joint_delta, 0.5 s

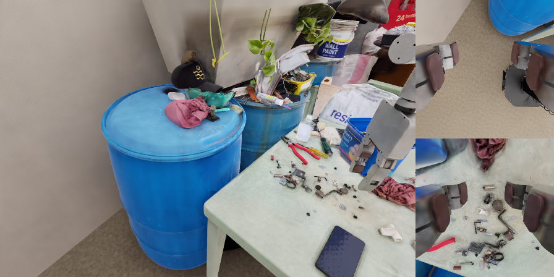R joints 26 57 133 59 126 -76 -64, 571 -554 50, 1 0 -100, -97 26 -1, 75. L joints -80 22 18 -103 55 -124 136, 267 511 272, 30 -2 -96, 0 -100 2, 102. Torso joints 24. Base. Camera 56 -1 578, 83 0 -56, 0 -100 0

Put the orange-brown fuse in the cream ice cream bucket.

R497495507508493499481477 B500500500
